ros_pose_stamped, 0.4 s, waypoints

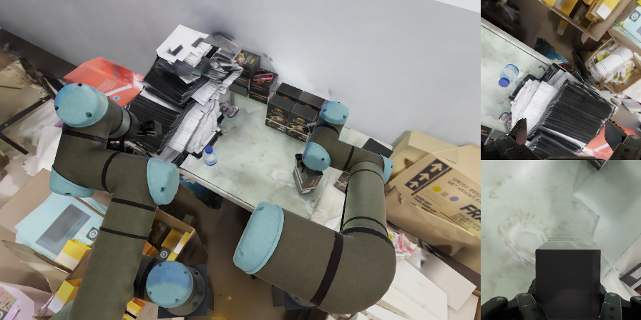R 380 -269 133, 0 0 -100, 13 -99 0, 60. L 370 279 409, 46 2 -89, -1 100 2, 87. Camera -103 23 1041, 50 -3 -86, -6 -100 0
right_pose: {position: {x: 0.3799, y: -0.2688, z: 0.1326}, orientation: {x: -0.998, y: -0.067, z: 0.002, w: 0.002}}
right_gripper: {position: 0.0597}
left_pose: {position: {x: 0.3701, y: 0.2788, z: 0.4087}, orientation: {x: -0.001, y: 0.972, z: 0.008, w: 0.234}}
left_gripper: {position: 0.0872}

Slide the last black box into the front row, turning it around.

right_pose: {position: {x: 0.4142, y: -0.2931, z: 0.1335}, orientation: {x: -0.985, y: 0.172, z: 0.001, w: 0.000}}
right_gripper: {position: 0.0591}
left_gripper: {position: 0.0873}
